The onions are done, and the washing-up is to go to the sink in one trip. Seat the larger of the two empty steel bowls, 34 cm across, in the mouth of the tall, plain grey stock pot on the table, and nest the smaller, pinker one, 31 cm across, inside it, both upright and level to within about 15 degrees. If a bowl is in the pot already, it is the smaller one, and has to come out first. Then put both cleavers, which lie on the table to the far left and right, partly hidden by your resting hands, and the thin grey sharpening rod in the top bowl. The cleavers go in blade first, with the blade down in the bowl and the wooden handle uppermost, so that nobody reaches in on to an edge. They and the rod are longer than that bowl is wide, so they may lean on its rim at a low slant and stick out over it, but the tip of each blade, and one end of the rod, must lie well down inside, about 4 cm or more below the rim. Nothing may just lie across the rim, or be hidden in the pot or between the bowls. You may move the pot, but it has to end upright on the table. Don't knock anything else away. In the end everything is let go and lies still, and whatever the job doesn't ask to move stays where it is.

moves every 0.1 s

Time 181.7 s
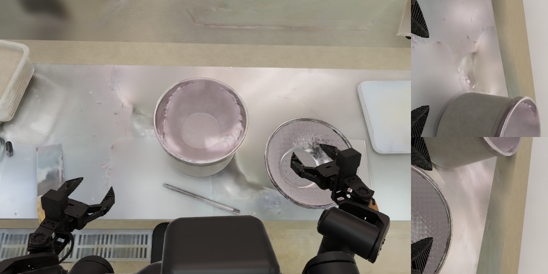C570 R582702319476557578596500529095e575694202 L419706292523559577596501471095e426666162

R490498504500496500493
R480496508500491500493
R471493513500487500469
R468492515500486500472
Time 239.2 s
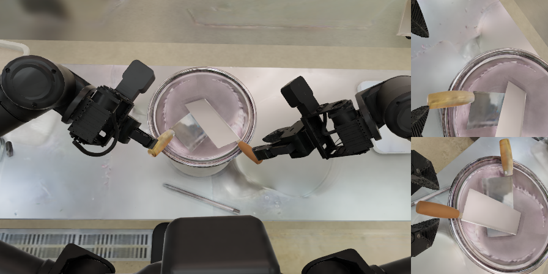C570 R536665306455588514571526565046e624604253 L454662317502596529583515446095e389595264

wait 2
R506501488
R513503478
R517506472
R517508470
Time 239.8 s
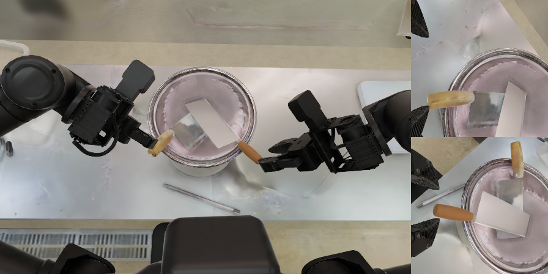C570 R540667297455588513570526566046e628608246 L454662317502596529583515446095e389595264

R516509469
R511514471
R507519471
R506522471
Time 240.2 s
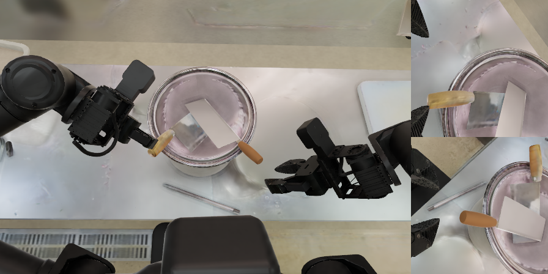C570 R545673285455588513570526566046e632616236 L454662317502596529583515446095e389595264

R504515481
R500518485
R497526483500500500500
R494531477500499501500
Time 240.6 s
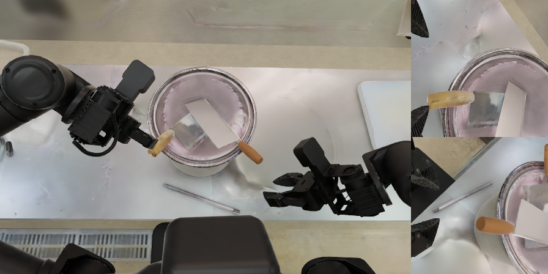C570 R545681279455588514570525567046e633622229 L454662317502596529583515446095e389595264

R495520484
R492520488501497501500
R489527491503495500500
R486533485503493500500
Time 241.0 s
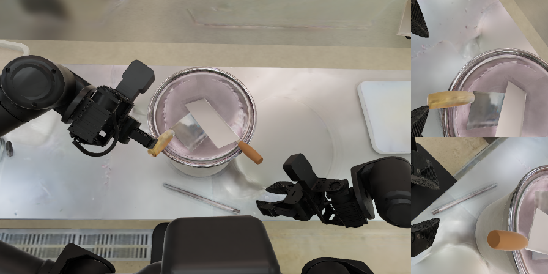C570 R541691275454587515566523571046e633625225 L454662317502596529583515446095e389595264

R490522488502495500500
R488521490501496500500
R485527495503495500500
R482533489503492500500
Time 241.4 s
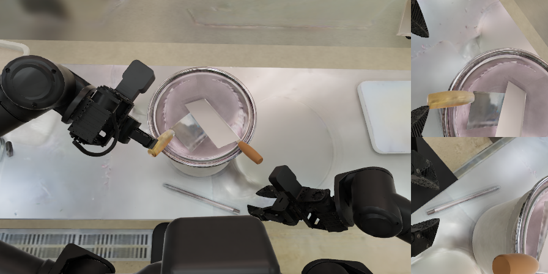C570 R537700273453587517562519576046e633626226 L454662317502596529583515446095e389595264

R488522489501494500500
R486522491500495500500
R482527499503494500500
R480534494502492499500
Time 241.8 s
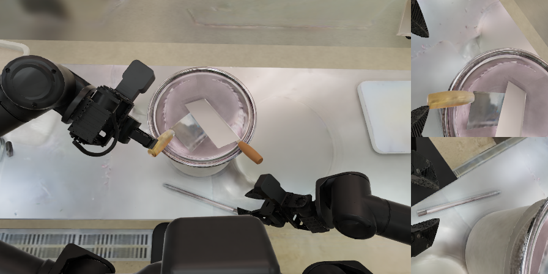C570 R529711273451585518555514582046e632624236 L454662317502596529583515446095e389595264

R488524493500495499500
R487523495501495499500
R482526503504494499500
R479532499503492499500
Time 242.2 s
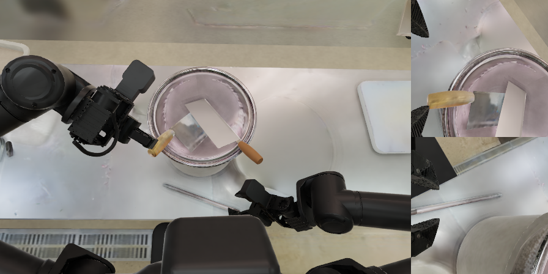C570 R524718274451585518550510586046e628624250 L454662317502596529583515446095e389595264

R486523496501494499500
R486523498501495499500
R480525505503494500500
R478528504503493499500
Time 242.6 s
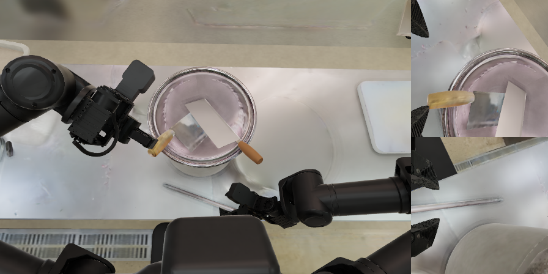C570 R516729275450585518542506590046e620628265 L454662317502596529583515446095e389595264

R485520502502495499500
R486516503502495500500
R487514506502496500500
R488513505502497500500
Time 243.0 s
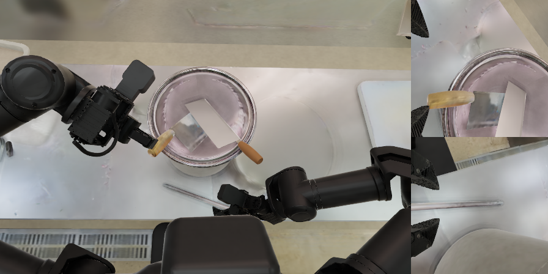C570 R511736277449585517537503593046e613632273 L454662317502596529583515446095e389595264

R490511504502497500500
R492509503
R493507503501498500500
R494505502
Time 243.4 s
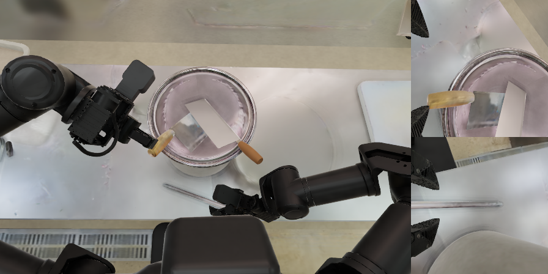C570 R508739277449584517534502594046e610634276 L454662317502596529583515446095e389595264

R495505502501498501500
R495504503
R496505503
R495505502501499500500
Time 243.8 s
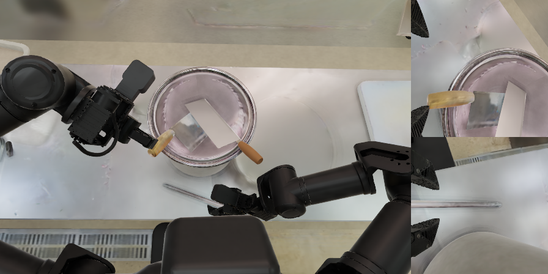C570 R506741278448584517532501595046e608635277 L454662317502596529583515446095e389595264

R496503501
R498501501
hold
hold
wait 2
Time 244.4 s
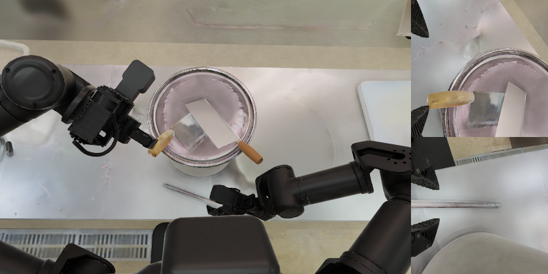C570 R506741278448584517532500595046e607636278 L454662317502596529583515446095e389595264

hold
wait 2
R496510501
R492519502500501500500
R489529501
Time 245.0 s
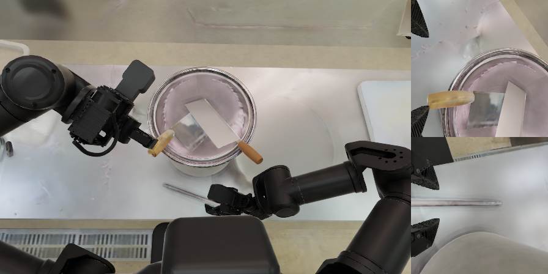C570 R504745280448584518533500595046e605639279 L454662317502596529583515446095e389595264

R489530501499501500500
R493522499
R494518499
R493516500
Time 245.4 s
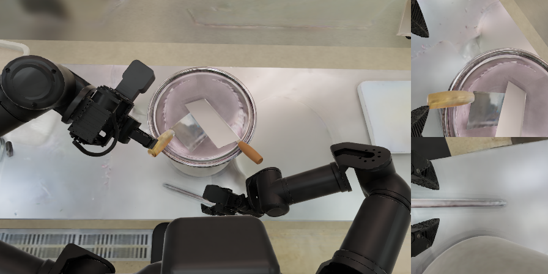C570 R501755281448584518534500594046e600646281 L454662317502596529583515446095e389595264

R494516500
R496511499
R497509500500500499493
R497508500500500500493
